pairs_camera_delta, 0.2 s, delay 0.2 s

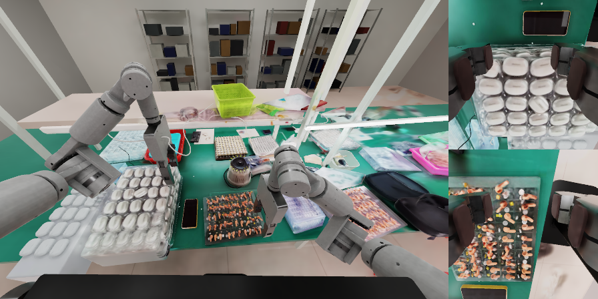R 180 352 710, 1 76 65, 13 65 -75, 101. L -256 116 722, 0 75 66, 6 66 -75, 101. Base. Camera 818, 0 -76 -65

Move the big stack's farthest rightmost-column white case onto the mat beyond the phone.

R: position x=+0 y=+0 z=+0 | L: position x=-69 y=-40 z=+40 rotation rx=+0.5 ry=-0.5 rz=-0.7 | base forward=+0 left=+0 turn_left=+0.1
